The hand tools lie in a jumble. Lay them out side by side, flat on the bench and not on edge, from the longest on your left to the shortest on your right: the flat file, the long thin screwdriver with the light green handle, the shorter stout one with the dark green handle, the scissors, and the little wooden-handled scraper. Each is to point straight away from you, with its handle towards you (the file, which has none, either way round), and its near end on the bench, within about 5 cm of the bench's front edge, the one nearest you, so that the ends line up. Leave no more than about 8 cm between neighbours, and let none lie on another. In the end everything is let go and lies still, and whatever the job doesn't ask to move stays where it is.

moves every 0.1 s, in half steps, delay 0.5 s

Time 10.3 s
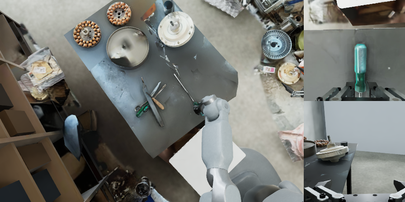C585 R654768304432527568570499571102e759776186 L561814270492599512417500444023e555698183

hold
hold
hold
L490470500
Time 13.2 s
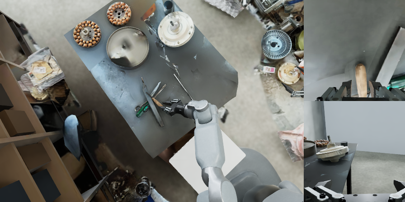C585 R654768304432527568570499571102e759776186 L513811271439577518436466431030e554703183

L500500500500500500482e490514493
L500498500500500500482e487516490
L500500497500498497482
L500480500
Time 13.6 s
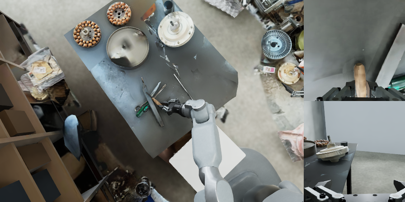C585 R654768304432527568570499571102e759776186 L511813271439577518436465431019e552707182

L499460502
L498444503
L500440500
L502462501
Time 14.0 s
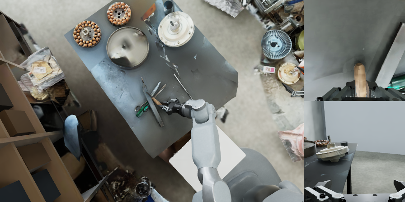C585 R654768304432527568570499571102e759776186 L511813271439577518436466431018e551708181

L502488501e489506492
L501504498e490514493
hold
L497496500
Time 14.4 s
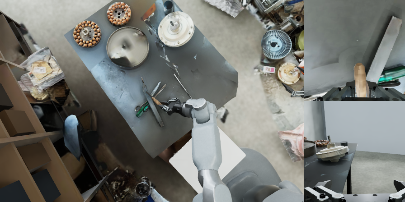C585 R654768304432527568570499571102e759776186 L511805271439577517437466431018e550705180

L497496500
hold
hold
hold
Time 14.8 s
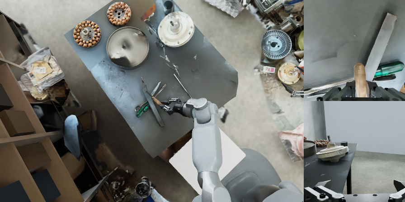C585 R654768304432527568570499571102e759776186 L511802271439578517436466431018e549703179

hold
hold
L532498507501502496490
L563494516502504491490
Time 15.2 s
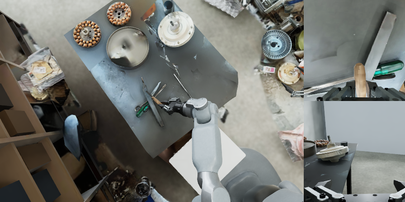C585 R654768304432527568570499571102e759776186 L511802272439577518436466431018e549704178

L602492527505506484490
L622490535504508478490
L630492534505510474490
L630494534506510472490
L629498532507510470490
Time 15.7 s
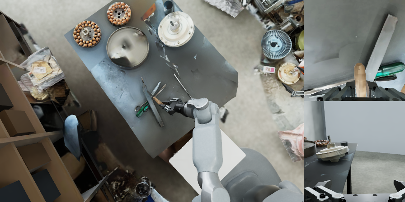C585 R654768304432527568570499571102e759776186 L514802272441579518435467431018e549703179

L630500534509512469490
L630504531509512469490
L630508531507512470490
L633512530506512472490
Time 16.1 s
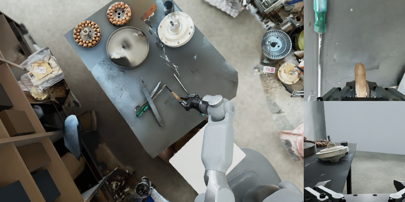C585 R654768304432527568570499571102e759776186 L538801278456587523428480434018e551702180

L630514531506510472490
L623522530507508475490
L614528529507506478490
L587536521504504485490
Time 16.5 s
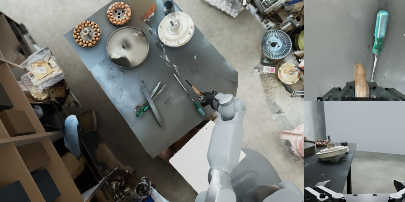C585 R654768304432527568570499571102e759776186 L564801285477592531421501439018e553703182

L559540515503502492490
L527534511
L508532503
L498520503e498528499
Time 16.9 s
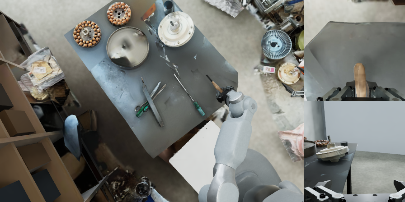C585 R654768304432527568570499571102e759776186 L590805291497593536418519446018e556708186

L499514502e497528498
L502504501500500497517
L498498503500500500518
L498496503500500500515
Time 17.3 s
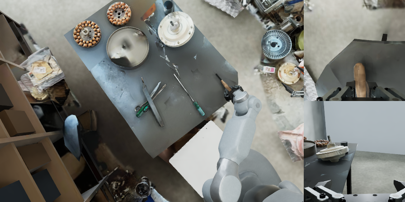C585 R654768304432527568570499571102e759776186 L601812293503593538418524447018e560714189

L500498503500500500505
hold
hold
hold
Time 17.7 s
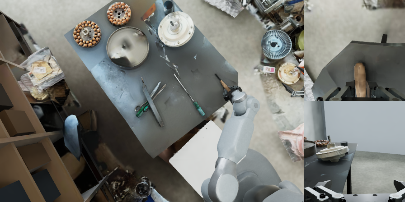C585 R654768304432527568570499571102e759776186 L601815293503593538418524447025e560718189

hold
L492474497
L482448494
L440442480502502507500
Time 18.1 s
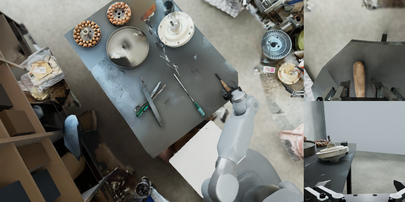C585 R654768304432527568570499571102e759776186 L601815293503593538418524447034e559717188

L405456463503504512500
L384474452501504518500
L386482451501506518500
L386488451501506521500
L381490452502506524500
L385492453500508523500e468460450
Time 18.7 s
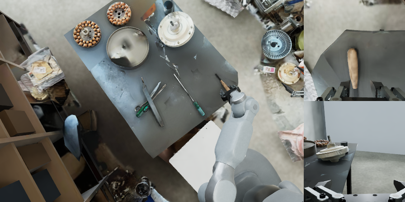C585 R654768304432527568570499571102e759776186 L592805291500592539418522448034e554711184

L385496453500506523500e474460452
L380498454501506526500
L382504453500506523500
L381506455499504522500
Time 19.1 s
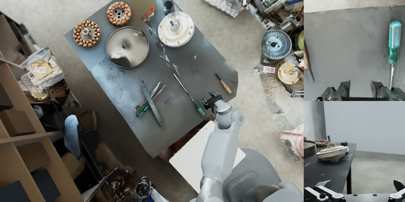C585 R654768304432527568570499571102e759776186 L566801282487590541414510451034e544705173

L379506458499504522500e483482462
L388512465499504517500e487484470
L395514470501502516500
L416516479500500510500
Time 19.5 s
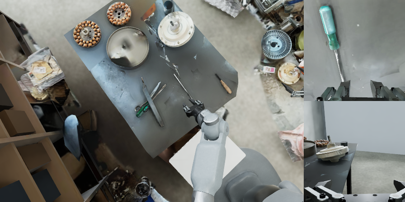C585 R654768304432527568570499571102e759776186 L541799273473586543411495455034e538698163

L438518488499500504500
L469512494
L488508493
L500504497
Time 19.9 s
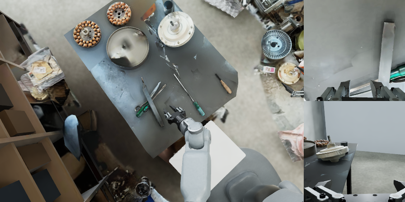C585 R654768304432527568570499571102e759776186 L518800266463582544411482458034e534696155

L501504498
L500504497
L500504497
L500504497
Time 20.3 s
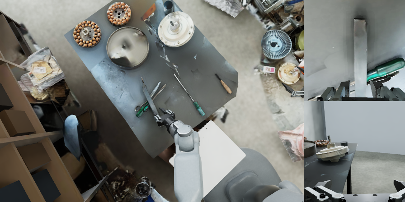C585 R654768304432527568570499571102e759776186 L507802264460580544412479458034e533697153

hold
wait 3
L493520502
L485542506
L486540509
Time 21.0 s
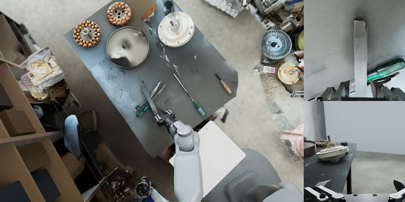C585 R654768304432527568570499571102e759776186 L507803264460580544412479458034e533698153

L485524513
L488508516
L493508510
L497502508502500501466
L499500504502500501466
L500498503500500500477
